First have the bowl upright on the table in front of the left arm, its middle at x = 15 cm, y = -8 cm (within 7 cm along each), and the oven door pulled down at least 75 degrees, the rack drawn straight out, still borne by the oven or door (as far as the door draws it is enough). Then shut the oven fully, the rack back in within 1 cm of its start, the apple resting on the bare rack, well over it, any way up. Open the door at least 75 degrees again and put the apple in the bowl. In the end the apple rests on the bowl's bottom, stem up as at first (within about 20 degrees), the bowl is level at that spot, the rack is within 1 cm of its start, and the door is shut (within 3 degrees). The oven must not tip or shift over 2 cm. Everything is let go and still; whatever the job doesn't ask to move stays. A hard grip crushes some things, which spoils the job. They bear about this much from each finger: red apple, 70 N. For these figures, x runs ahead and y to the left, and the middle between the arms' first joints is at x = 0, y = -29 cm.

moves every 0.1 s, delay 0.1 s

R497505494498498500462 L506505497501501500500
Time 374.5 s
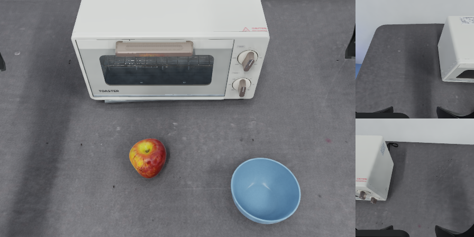C554 R575589346496569573600501505073 L425590341496565576600502504074

R494509487497496501462 L513509494502503499500
R487523469492492502477 L530524483504506499500
R479539452486487503500 L544541473503508498500
R472554440480482504506 L554554466502510497500
R467558437479479505500 L554557465503509497500
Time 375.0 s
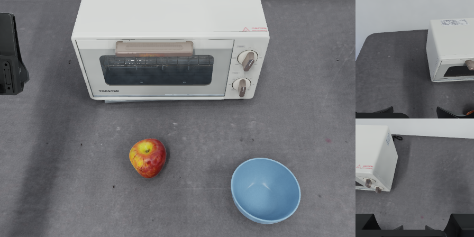C554 R573593337490572568599503511037 L437593337505556583600502493074

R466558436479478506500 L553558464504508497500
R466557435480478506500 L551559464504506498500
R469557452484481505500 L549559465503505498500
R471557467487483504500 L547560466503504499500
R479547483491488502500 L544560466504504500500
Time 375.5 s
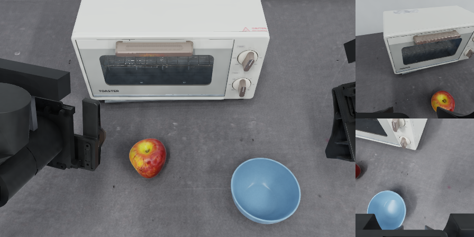C554 R561613315472584546593513533037 L465611324526543586596499472074

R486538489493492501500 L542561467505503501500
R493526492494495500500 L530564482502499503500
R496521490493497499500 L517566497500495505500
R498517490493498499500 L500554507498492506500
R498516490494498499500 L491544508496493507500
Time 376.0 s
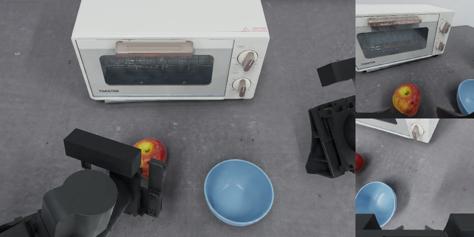C554 R557620314467584543590515540037 L487630319534532589594498465074

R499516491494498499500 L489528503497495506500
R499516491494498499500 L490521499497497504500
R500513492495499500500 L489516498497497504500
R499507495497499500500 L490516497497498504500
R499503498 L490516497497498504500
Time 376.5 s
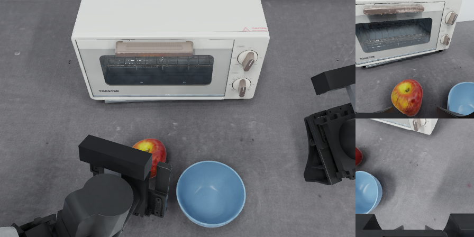C554 R557624312467586538590516540037 L487633320532532589594499467074

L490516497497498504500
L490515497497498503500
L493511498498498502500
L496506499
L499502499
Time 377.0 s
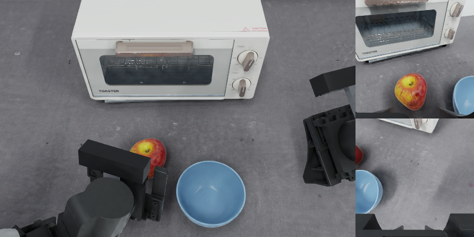C554 R556624312467587538590517540037 L485637319529535589595501468074

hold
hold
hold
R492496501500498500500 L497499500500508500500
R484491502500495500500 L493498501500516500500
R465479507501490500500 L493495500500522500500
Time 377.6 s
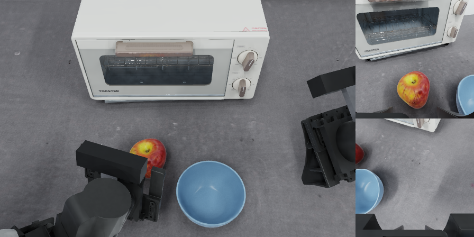C554 R554625310466587534588517544037 L480639320529537588595501468074

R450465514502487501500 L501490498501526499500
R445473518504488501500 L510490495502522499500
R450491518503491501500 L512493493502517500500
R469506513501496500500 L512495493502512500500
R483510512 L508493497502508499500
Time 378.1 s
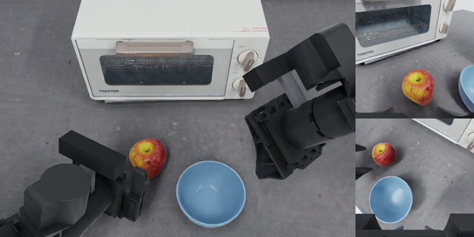C554 R535621313458587526576519562037 L479638320544538581588500452074

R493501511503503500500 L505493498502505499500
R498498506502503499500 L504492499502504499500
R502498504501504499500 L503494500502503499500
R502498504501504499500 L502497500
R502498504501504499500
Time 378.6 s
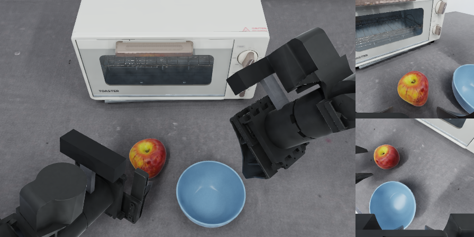C554 R531623314457586526575518564037 L481637319549536580585500448074

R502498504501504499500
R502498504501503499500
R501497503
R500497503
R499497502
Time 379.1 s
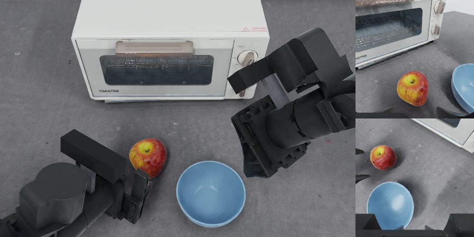C554 R532623315459587527577517562037 L481637319549536579585501447074

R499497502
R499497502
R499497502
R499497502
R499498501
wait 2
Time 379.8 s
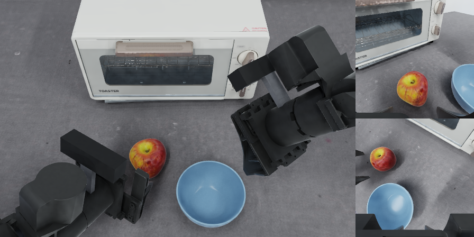C554 R532623316459587528577517561037 L481636319549536579585500447074

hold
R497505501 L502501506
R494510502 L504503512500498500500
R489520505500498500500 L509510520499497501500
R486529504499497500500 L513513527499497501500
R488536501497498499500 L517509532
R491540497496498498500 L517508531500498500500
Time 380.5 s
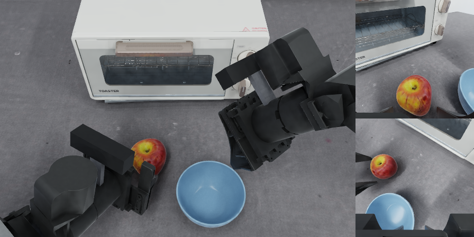C554 R527627320456584530575516564037 L483639325547535581586500449074

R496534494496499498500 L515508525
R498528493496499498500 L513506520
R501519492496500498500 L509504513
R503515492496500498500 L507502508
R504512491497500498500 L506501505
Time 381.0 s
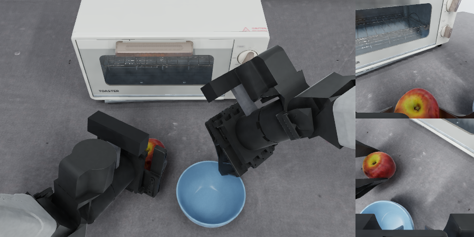C554 R523635322456585528574517565037 L487642333545535582587500452074

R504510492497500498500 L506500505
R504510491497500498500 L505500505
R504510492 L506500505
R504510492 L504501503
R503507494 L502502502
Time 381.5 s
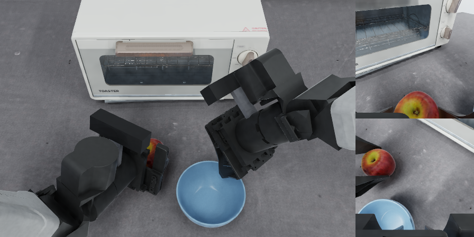C554 R524636320457586527574517565037 L488642334546535582587500451074

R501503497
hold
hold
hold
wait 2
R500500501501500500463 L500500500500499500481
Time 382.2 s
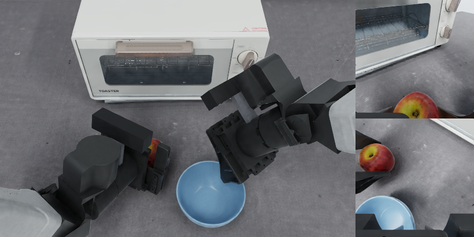C554 R524637319457587526574517565037 L488642334546536581587500451074

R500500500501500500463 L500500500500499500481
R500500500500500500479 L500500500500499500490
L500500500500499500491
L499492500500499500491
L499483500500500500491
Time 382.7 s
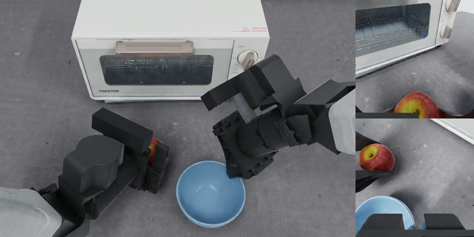C554 R524637319457587526574517565003 L488642334546536581587501451066

R500490501 L488462502
R499481500 L478442505503500498490
R488469499 L461433514508500494490
R475458502503501502496 L452433521511502492490
R447460503506503504497 L441449519510505494490
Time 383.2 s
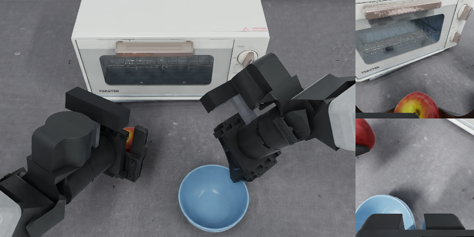C554 R525635316461590522575517564003 L476631336541539582589500455066

R428469501506506505497 L440462515508508496490
R418483495503508504497 L443465512508511496490
R418493494500511502497 L446463511508513496490
R418492497501513502497 L454461510510514497490
R417489497502513503497 L462462509511514497490
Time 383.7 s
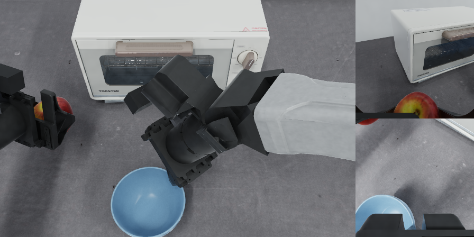C554 R495630311460588525575515565003 L443620344539534586592497460066

R428493498502511504497 L478473505508513498490
R439498499502510504497 L489484501504512499490
R461507502501509502497 L501489498503510499490
R474514504501507502497 L504489498504507500490
R485514506501505502497 L505490499503505500490
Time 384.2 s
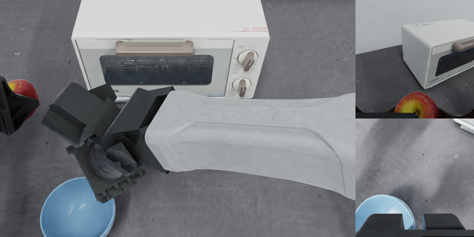C554 R471633308462588529580515558003 L432613347546528584588497453066

R488512506501503503497 L503491499503504500490
R493506504501502502497 L502491500503503500490
R496503502 L502492500503502500490
R499504500 L501493500
R499504500 L501494500
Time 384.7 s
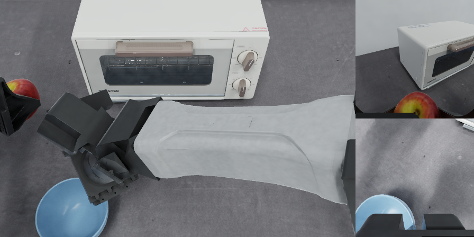C554 R468636309461587532581516556003 L433613346549526583586497450066

R499504500 L500494501
R499504500 L500495501
R499503500 L500496501
R499502500 L500497500
R499502500 L500498499
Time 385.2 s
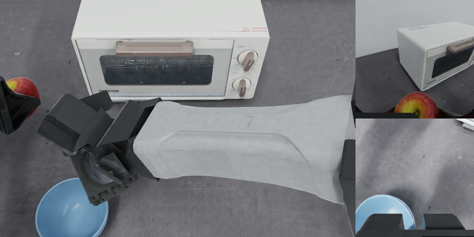C554 R468637309462587532582516556003 L433612347550526583586498449066

R499502500
hold
hold
hold
hold
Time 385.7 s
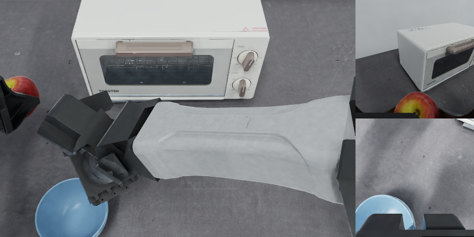C554 R468637309462587532582516555003 L433611347550525583586499449066

hold
R500500500500500500527
R500500500500500500527
R500499500500500500521
R499494500
R502484498
R505477496
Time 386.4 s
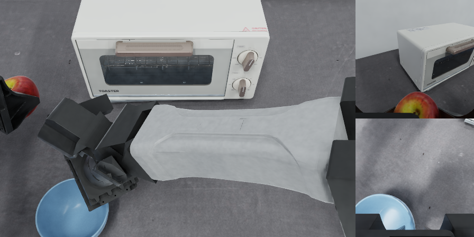C554 R468639309463588531582515555030 L433611347550525583586499449066

R512460496501503506529
R516441498503506512529
R524435509504515523517
R529442521504523530500
R535459530501529532500
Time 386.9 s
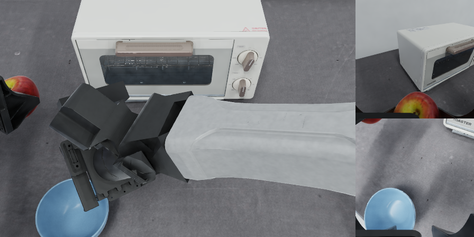C554 R472626308454581536583525551061 L433611347550525583586499449066

R539473531498532532500
R537478528498532532500
R536476526498532533500
R535473527498532534500
R536473529498532535500
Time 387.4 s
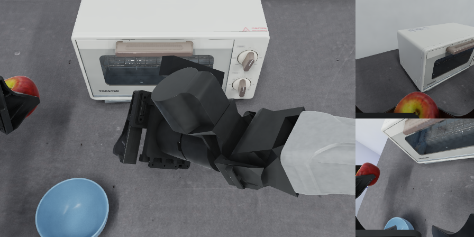C554 R483615320440554559576561521061 L433611347550525583586499449066

R537475530498533535500
R538477530498533535500
R540476530498533536500
R542475532498534536500
R543475536498533536500
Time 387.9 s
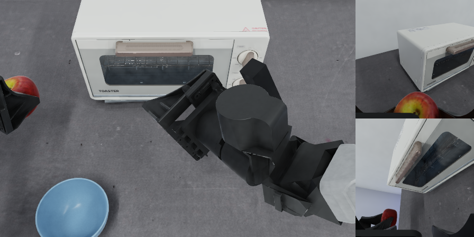C554 R494606333451525584539592495061 L433611347550525583586499449066

R542475539499533536500
R533486544497526527500
R523502546494519518500
R511504549495512510500
R500493549498507509500
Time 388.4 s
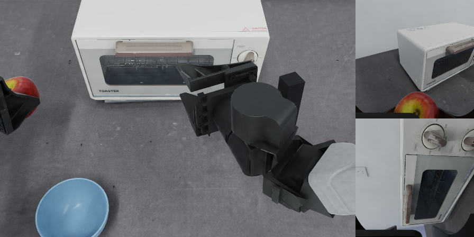C554 R502603348472517594509598485061 L433611346550525583586499449066

R496490540499503507500
R496495531498501505500
R496499523498499503500
R496498520499499503500
R498496514
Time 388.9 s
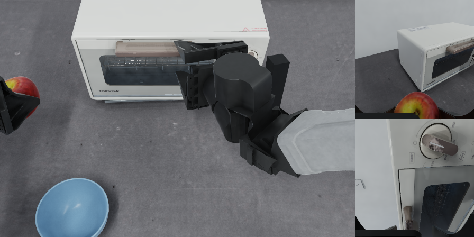C554 R500605362477519595503598481061 L433611346550525583586499449066

R500494508
R501492505
R502492505
R502492505
R502492505
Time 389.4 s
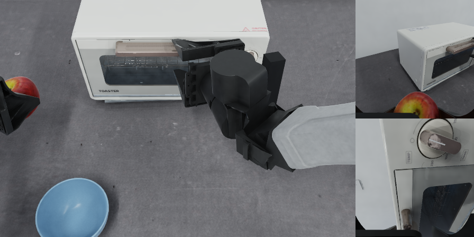C554 R500605363476520595503598480061 L433611346550525583586499449065

R502493504
R501495502
R500497500
R500497500
R500497500
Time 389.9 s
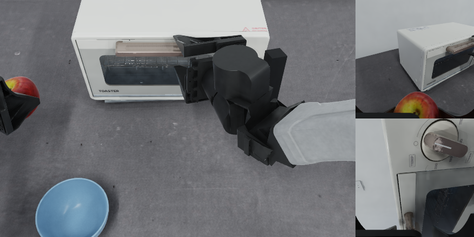C554 R500604365476519595501598481061 L433611346550525583586499449065

R501497500
R501497500
R501498500
R500497500
R500497500
R501497500
R500498500
R500498500
R500498500
R501498500
hold
R500498500
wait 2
R499495497500499500475
R499491495500499500475
R499491496500499500460
R498492497501499501472
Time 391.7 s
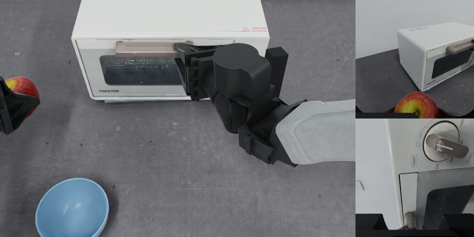C554 R501603364476520595502598480024 L433611346550525583586499449065

R497497498501499501479
R497498498501499500487
R497498498501499500487
R497498498501499500487
R497498496
R497499494
R497500486503499500490
R498502479504499500490
R497506469505499500490
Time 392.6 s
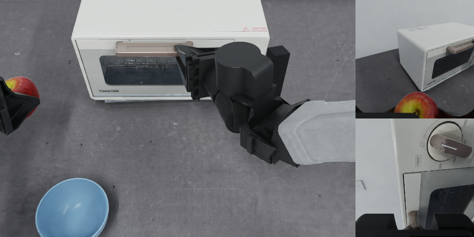C554 R501602363475519595501598481013 L433611346550525583586499449065

R497508463505499499490
R498513458505500498490
R498516456505499498490
R498520456505499497490
R498522458505499497490
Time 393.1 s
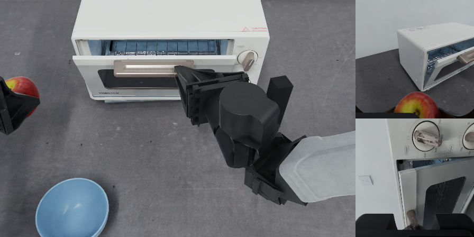C554 R501606350475510596500599490014 L433611346550525583586499449065

R498521465504500498490
R498519472503500498490
R498516477
R498515479
R498512482
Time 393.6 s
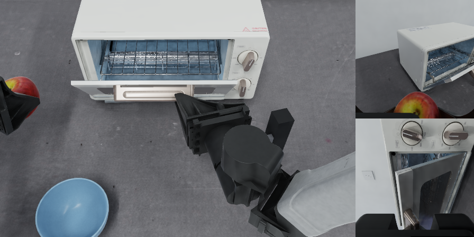C554 R501611343475506597501600494012 L433611346550525583586499449065

R498510485
R498507487500499500540
R498506488500499500540
R501502489500499499540
R508503493498500497532
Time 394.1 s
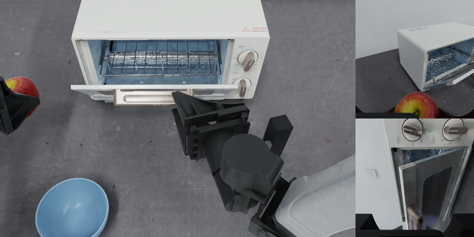C554 R499610340474503596500600496049 L433611346550525583586499449065

R517496495499501498513
R523491496499500499506
R531494495499495497500
R536497494498490494500
R529493503490489495500
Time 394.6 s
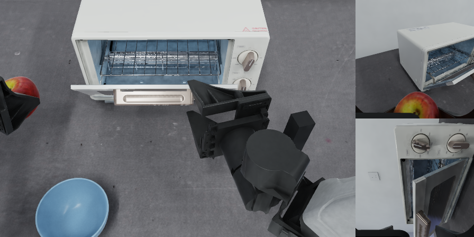C554 R508606340474504597500600495073 L433611346550525583586499449065

R517487511483490497500
R502481519478492503500
R491473526477494509500
R487492522476495510500
R487512516475496510500
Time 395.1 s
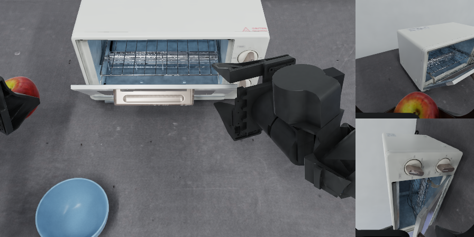C554 R517604347472536589509593465073 L433611346550525583586499449065

R486533509477497507495
R488541505480497505495
R489531498488498504487
R490521494493499503489
R492515485499499502484
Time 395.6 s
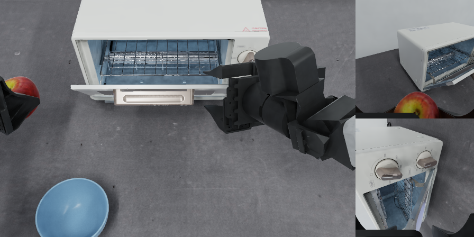C554 R514613350468554578504583444056 L433611346550525583586499449065

R494518476503499500493
R498528466506499498491
R503528465509501497500
R505533467509502496500
R507539470509503495500
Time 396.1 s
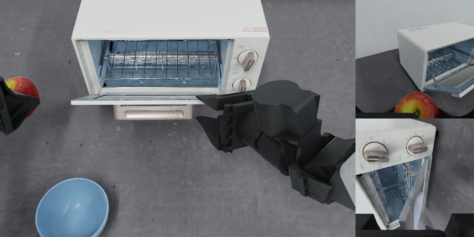C554 R510616340462543582501589454038 L433611346550525583586499449065

R509543479506502490500
R511552485502501484500
R511547492500500485500
R510540495499500487500
R509536498498501489500 L507500502
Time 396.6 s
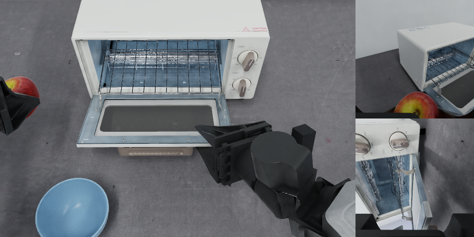C554 R510627333462537585506593463039 L433611346550525583586499449065

R507533499497501491500 L515500503499499500490
R506529502498501493500 L534500506498496500490
R504525505499501494500 L552500508497494500490
R504518505500501495500 L563499510497491500490
R505512504500501496500 L562500513496486500490
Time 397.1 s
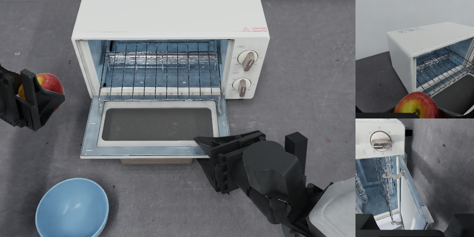C554 R510636333464541584512591460039 L447611348550526582585501447065

R505506505501502497500 L560500517496483500490
R505505505501502497500 L557499524496481500490
R505505505501502497500 L543501534498481499490
R505505505501502497500 L530504540500482499490
R505505504500502497500 L514507536500486499490
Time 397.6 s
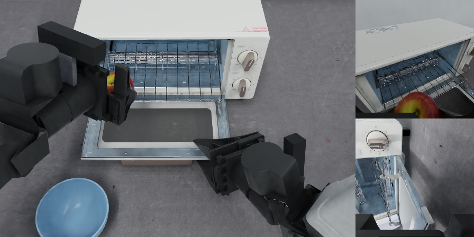C554 R510637333464541584513591460039 L475614353543532585589501454065

R504503503 L505508529500490499490
R502502502 L504501518501494499490
R502502502 L505495513501497498490
R501501502 L506492510502498498490
L507492509502499498490
